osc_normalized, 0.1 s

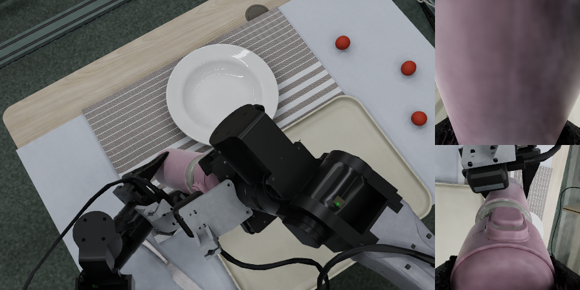R 297 -127 262, 50 16 -85, 85 11 52, 65. L 385 -92 116, 40 -91 -14, -79 -26 -55, 65. Camera 116 -6 956, 30 -19 -93, -52 -85 0

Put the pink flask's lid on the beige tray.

[0.002, -0.004, -0.001, 0.000, 0.000, 0.000, 0.50, 0.001, 0.001, 0.002, 0.000, 0.000, 0.000, 0.50]
